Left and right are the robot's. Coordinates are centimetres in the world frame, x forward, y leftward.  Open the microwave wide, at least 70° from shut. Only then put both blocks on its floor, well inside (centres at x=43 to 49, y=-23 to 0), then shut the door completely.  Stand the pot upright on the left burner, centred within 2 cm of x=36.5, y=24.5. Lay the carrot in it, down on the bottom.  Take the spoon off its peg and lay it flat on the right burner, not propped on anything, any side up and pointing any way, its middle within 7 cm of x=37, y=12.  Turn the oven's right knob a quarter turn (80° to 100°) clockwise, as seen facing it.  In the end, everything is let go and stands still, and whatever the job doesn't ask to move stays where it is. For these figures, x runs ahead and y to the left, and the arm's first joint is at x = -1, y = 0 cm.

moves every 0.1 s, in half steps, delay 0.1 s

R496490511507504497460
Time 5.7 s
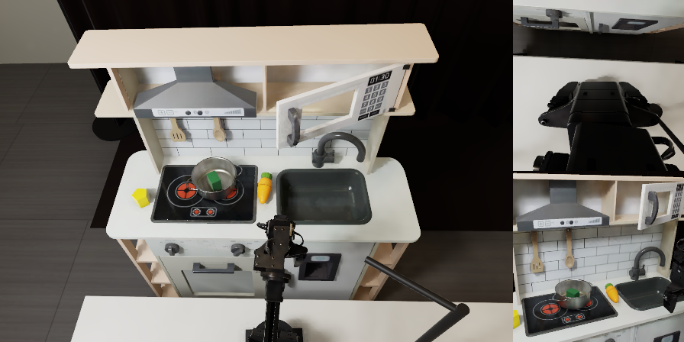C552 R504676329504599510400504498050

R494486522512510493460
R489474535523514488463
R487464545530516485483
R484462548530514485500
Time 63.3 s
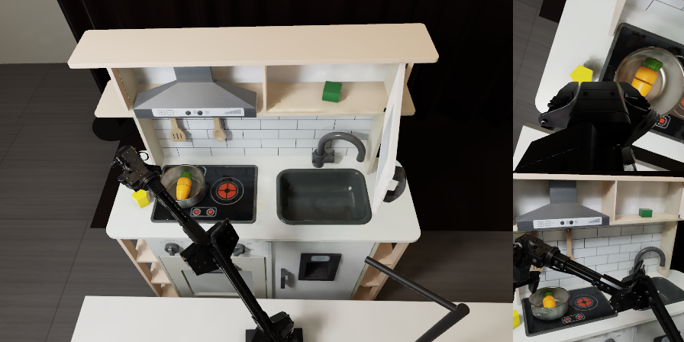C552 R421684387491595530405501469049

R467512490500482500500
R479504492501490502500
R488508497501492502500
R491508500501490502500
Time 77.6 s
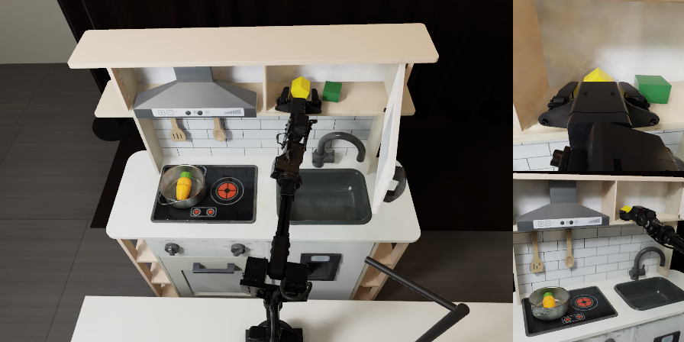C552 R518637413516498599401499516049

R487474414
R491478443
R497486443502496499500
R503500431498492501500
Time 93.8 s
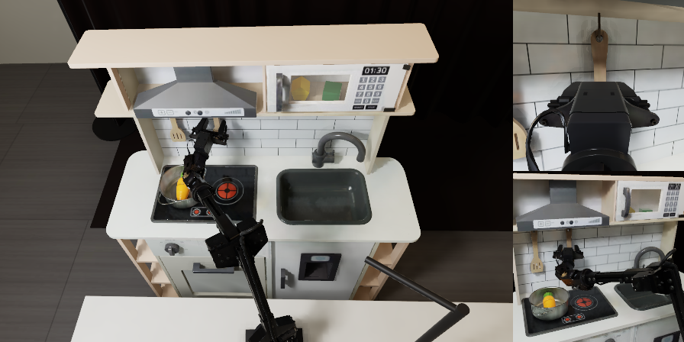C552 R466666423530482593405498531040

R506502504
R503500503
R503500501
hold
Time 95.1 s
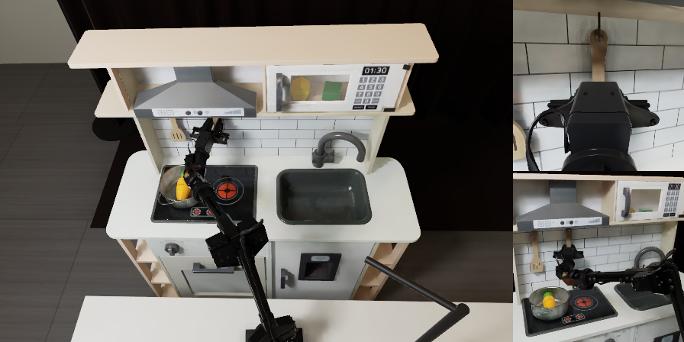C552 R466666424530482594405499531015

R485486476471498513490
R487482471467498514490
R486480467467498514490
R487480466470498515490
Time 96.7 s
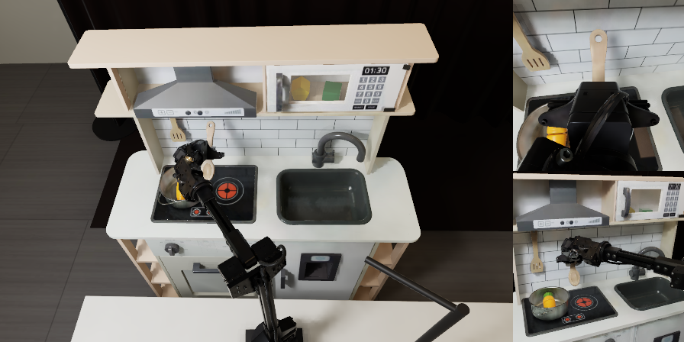C552 R463673402515564575401504516015

R529542481461494506490
R527544482461492506490
R526548484462492503490
R526546484462492503490
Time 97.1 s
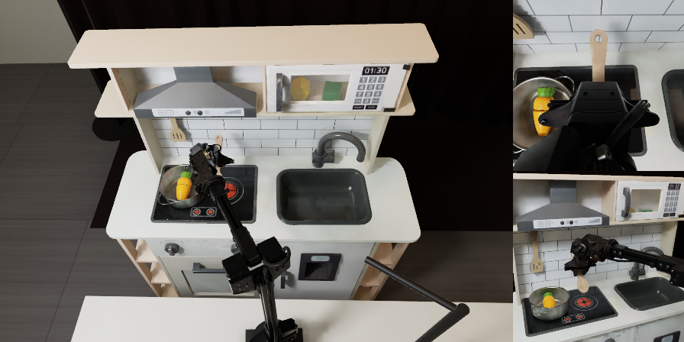C552 R468681399508581558400504507015

R524550485460492504490
R522550486460492504490
R520546487463492505490
R519548488461490506490
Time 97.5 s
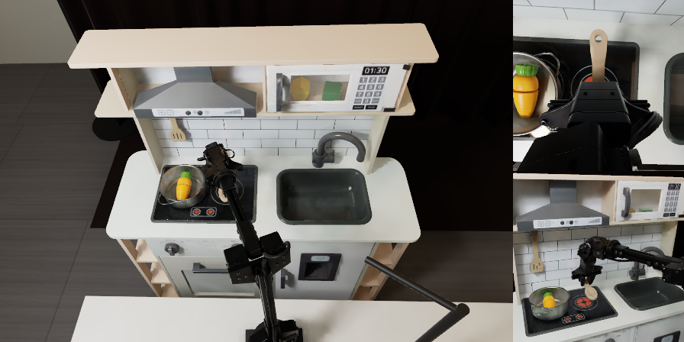C552 R472690396503593536400504499015

R515548489471494504490
R509544492484498503490
R504536489488498503490
R502530490490498502490
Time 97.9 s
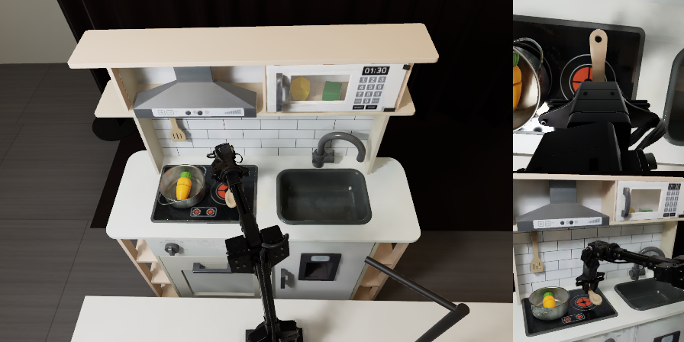C552 R475697395501598522400502495015

R501526493494500502490
R499524492
R499522492
R499520492
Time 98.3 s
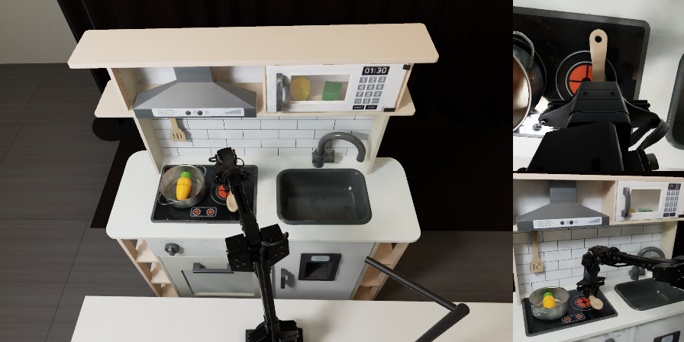C552 R475701395501598520400502494015

R497520493
R498520494
R498514494
R497510493
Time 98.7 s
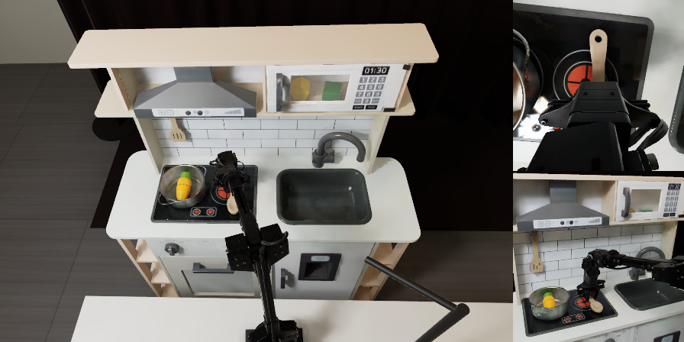C552 R475704395501598520400502494015

R498504494
R498504494
R498506494
R498506494
R498506494
R498506494
R498506494
R498506494
R498506494
R499504494
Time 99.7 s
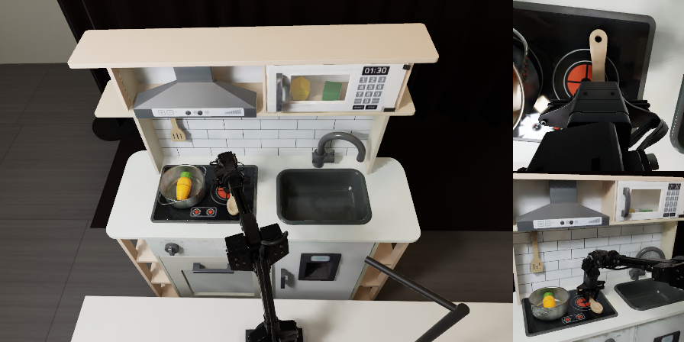C552 R475705395500598519400502494015

R500502496
hold
hold
R500498500500500500521
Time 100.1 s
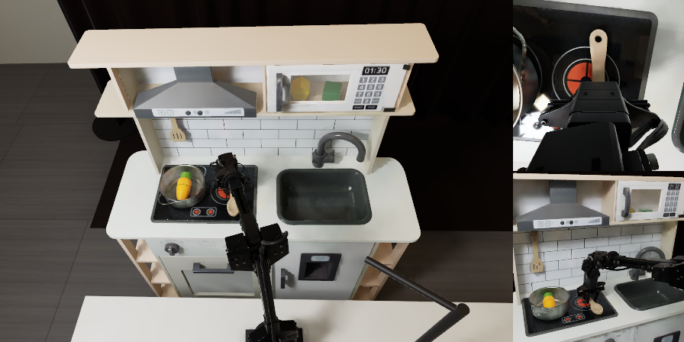C552 R475705394500598518400501494015

R500498500500500500521
R498480494506492499516
R495464489511486500500
R498456481515480494500
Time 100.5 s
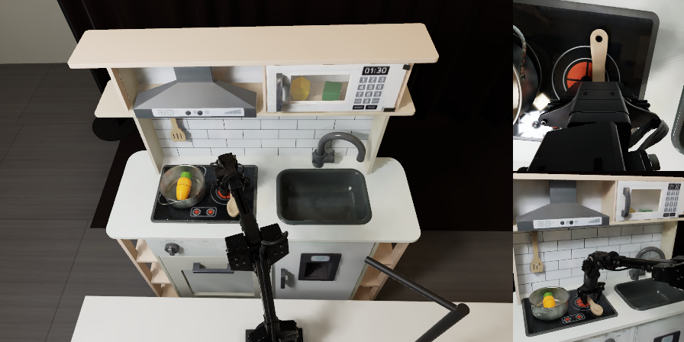C552 R475705393500598518400502492034

R501442478521474489500
R507456471518472481500
R503470466515472474500
R502480464511472471500
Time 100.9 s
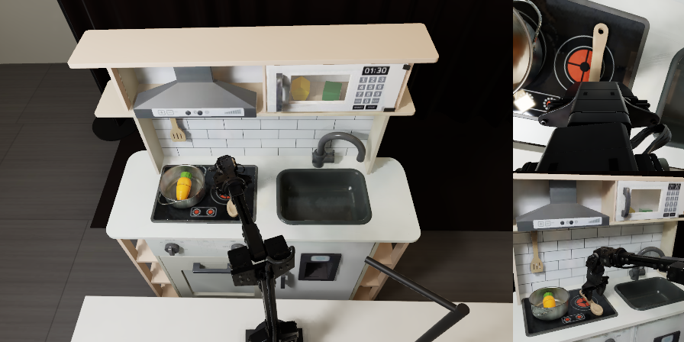C552 R477699389505596528403511478034

R502482464511472471500
R502482464510472472500
R502482464510470472500
R502482464511470471500
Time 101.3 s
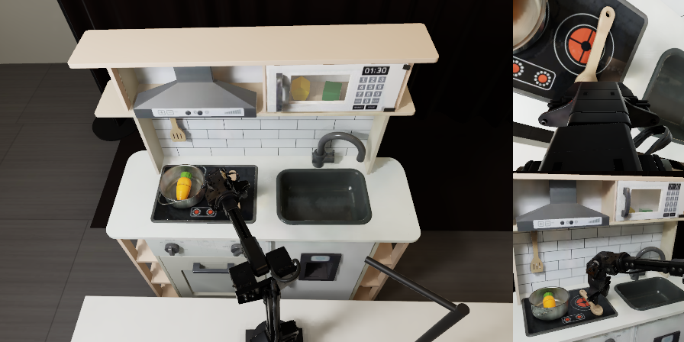C552 R478697382518592534413531463034

R502482464511470471500
R498484466511470471500
R498486466511470471500
R496490465511472471500
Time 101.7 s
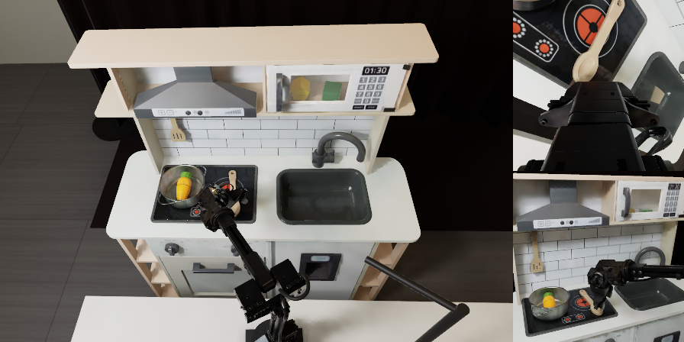C552 R479696375530585544430550450034

R493492464512472473500
R493492464510472472500
R495492463510472472500
R496492465511472471500
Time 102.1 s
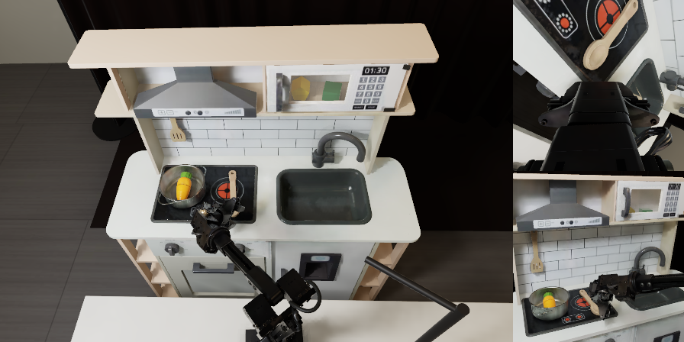C552 R479696369536576555453565440034

R497492462511474471500
R497496464511474471500
R496498467512472473500
R497508468510474472500
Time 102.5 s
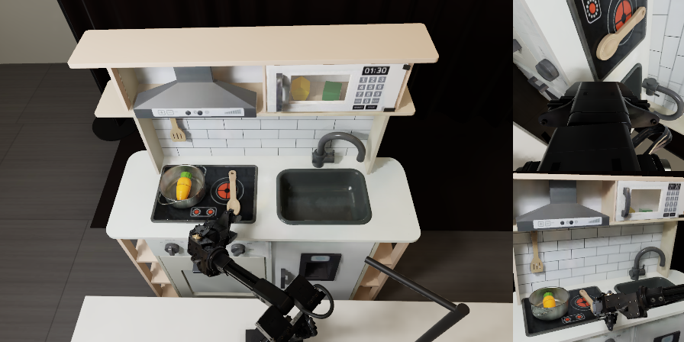C552 R479697362539565566479576438034

R497512473510474472500
R496514476511474471500
R498514475511474471500
R495516474511472471500
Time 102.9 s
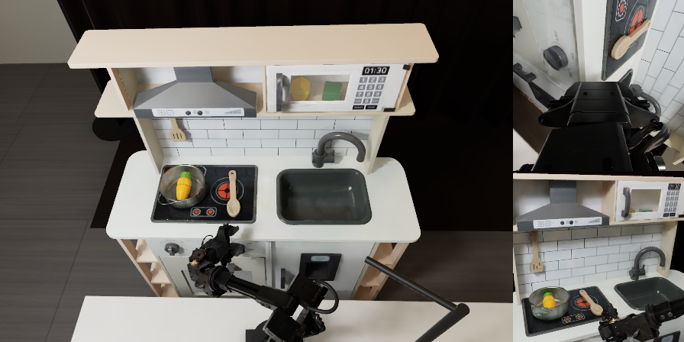C552 R479701356538553576505580441034

R495518474511472471500
R496520480511472469500
R495522485511472469500
R497526488511474469500
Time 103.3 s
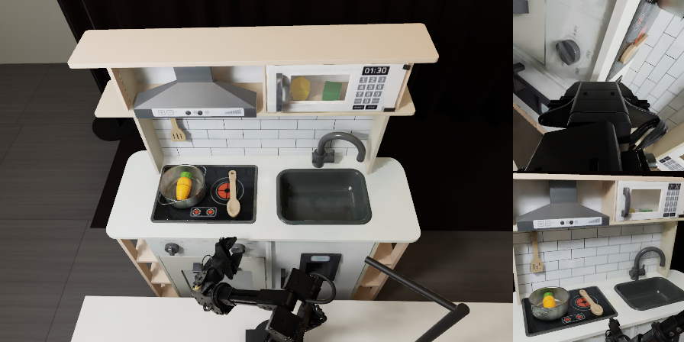C552 R478705352532542585530581449034

R497528493511474469500
R497532497510472467500
R497532497510472467500
R497532497509474466500
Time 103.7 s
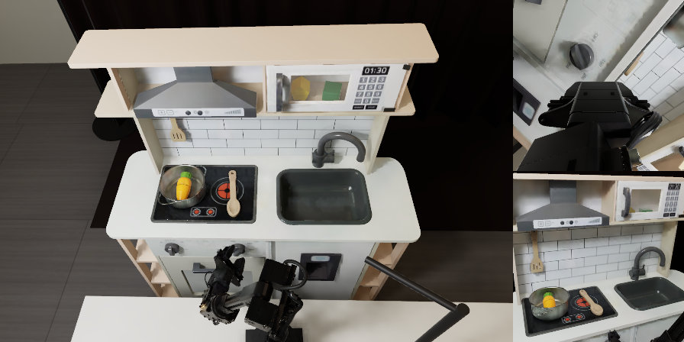C552 R478711351524531592553575461034

R497534497509472466500
R496534502508474468500
R502536504508476468500
R500530511506484478500
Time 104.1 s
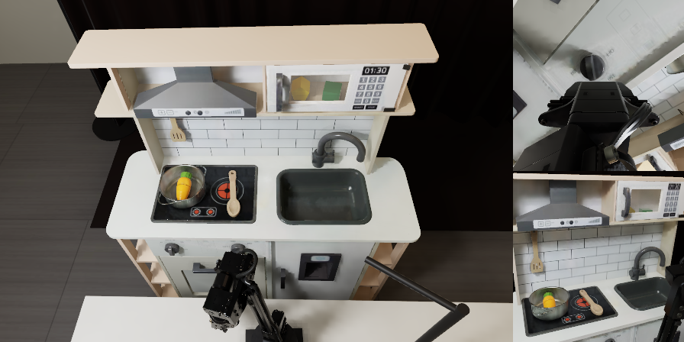C552 R478718351512521597573564477034

R502524514502490484500
R501516517503494492500
R499510513505494496500
R497508512
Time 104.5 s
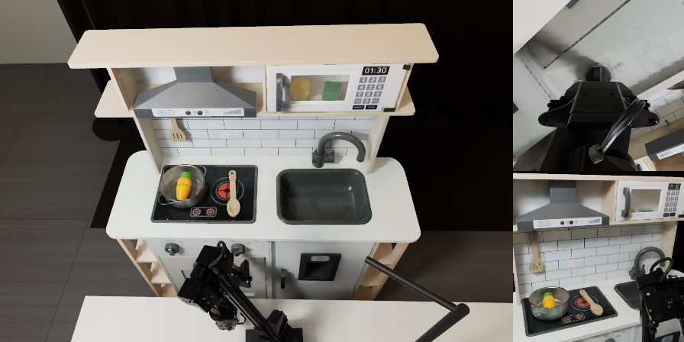C552 R479723353508519598581557483034

R496506515
R496504515
R495504518
R491502515
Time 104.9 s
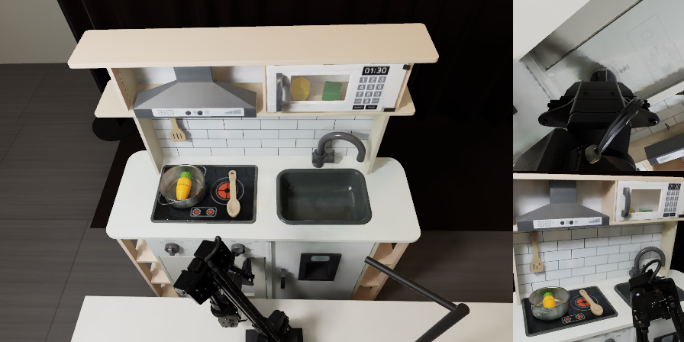C552 R480724355507519598582555483034

R493500509
R489496505
R488496503
R489496505
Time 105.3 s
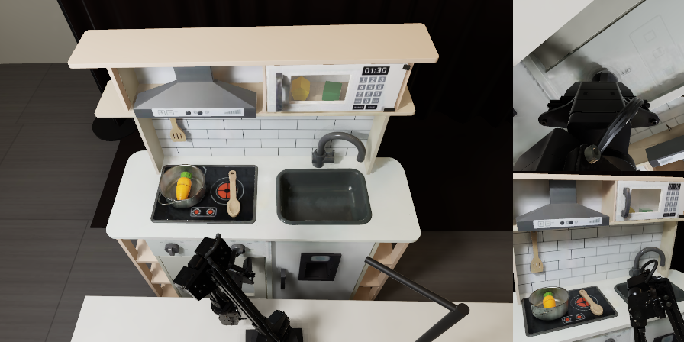C552 R480725356508519598582554483034

R489496505
R489496505
R488496503
R488496503
R491496504
R489496505
R488496503
R488496503
R489496505
R491496504
R488496503
R491496504
R491496504
R488496503
R488496503
R489496505
R491496504
R488496503
R488496503
R488496503
R491496504
R486496504503498503473
R486498502502498504473
R488498503502498504485
R494498501
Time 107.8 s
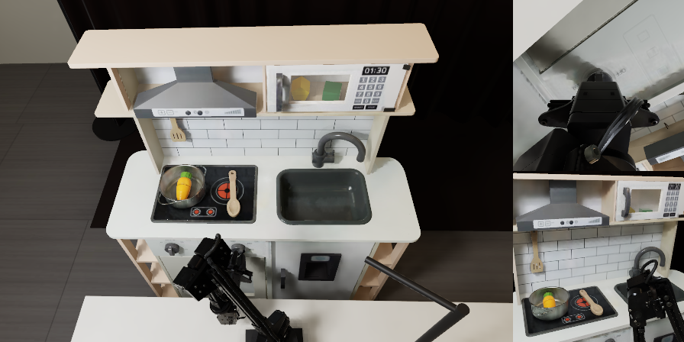C552 R479724356507517598581556484010

R494498502
R494498501
R494500502503504527500
R494500501506510554500
R496500500507514582500
R496498502508518599500
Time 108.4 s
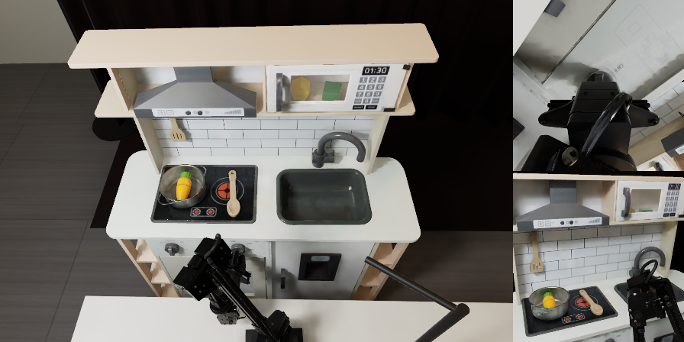C552 R478724357507517598563576482011

R494498502508518603500
R494498502509520605500
R496500500508518599500
R496500500507518595500
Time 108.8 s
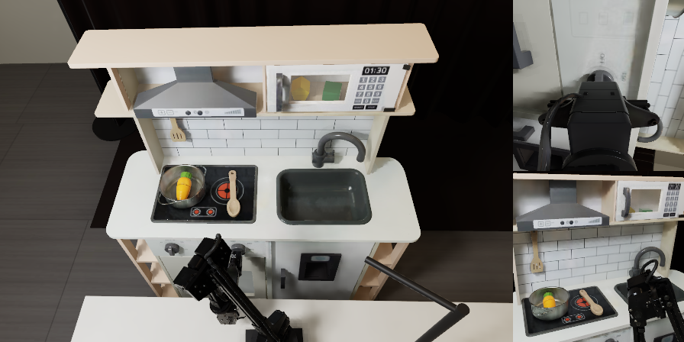C552 R478724357508517598492598484011

R496500500507514576500
R496502502505510557500
R496502502502504530500
R496500502500500509500
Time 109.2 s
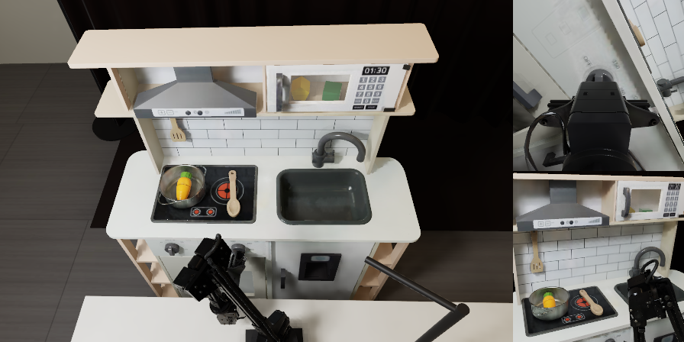C552 R478724357509517598445583490010

R496498502
R494498501
R496500500
hold
R496500500
R496502500
R494502501
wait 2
R496500502
R496500502
hold
R496502500
R496500500
hold
R497500499501500502540
R497500497501500502540
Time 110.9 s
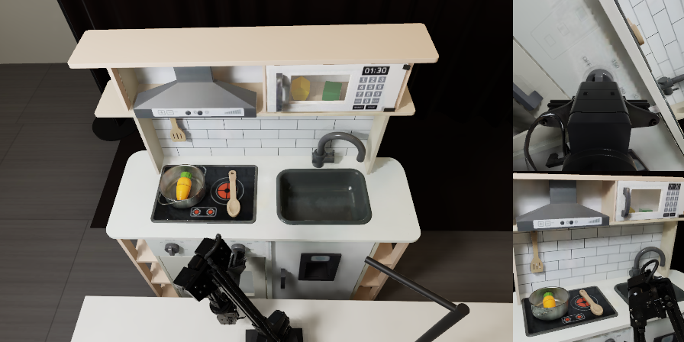C552 R478724357509518598444582490016

R495496485501500502528
R496492471501500502508
R495474463496498502500
R495454463492496501500
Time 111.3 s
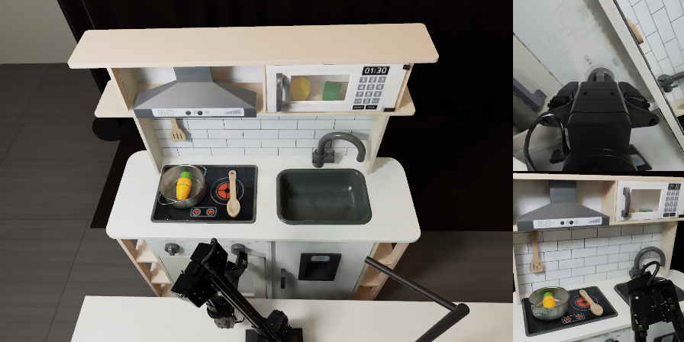C552 R477724353510519598443581490049

R498424475486496504500
R499406483484498509500
R503394488481500512500
R504386485480500513500
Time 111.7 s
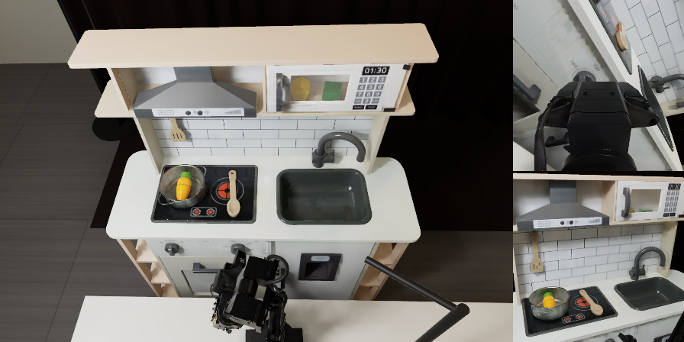C552 R478712349511528595447583482049

R503388486480498515500
R500398489482498519500
R501438493494500520500
R504478498500502511500
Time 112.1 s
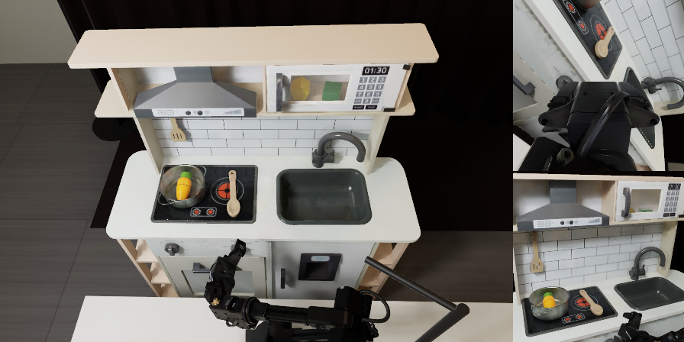C552 R478695347509541591444578471049

R504498498
hold
hold
hold
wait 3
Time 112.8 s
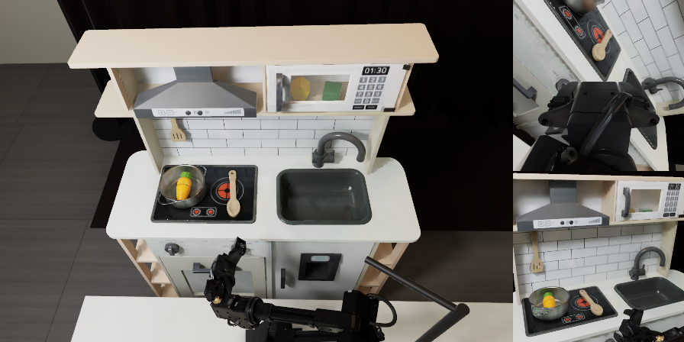C552 R478694346507541591442576470049

hold
hold
hold
hold
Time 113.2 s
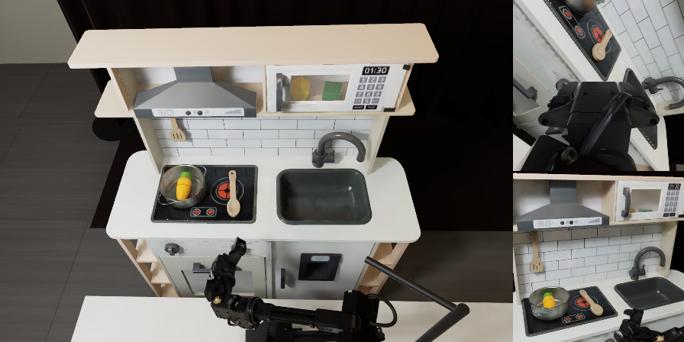C552 R478694346507541591442576470049

hold
hold
hold
hold
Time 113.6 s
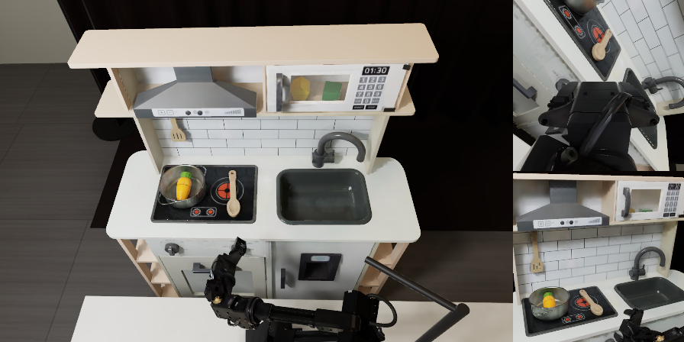C552 R478694346508541591442576470049

hold
hold
hold
hold
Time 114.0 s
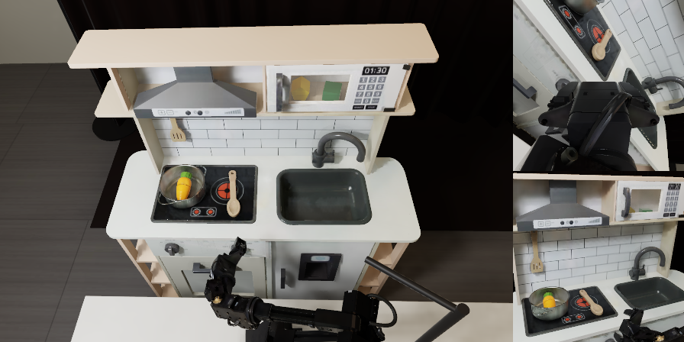C552 R478694346508541591442576470049

done
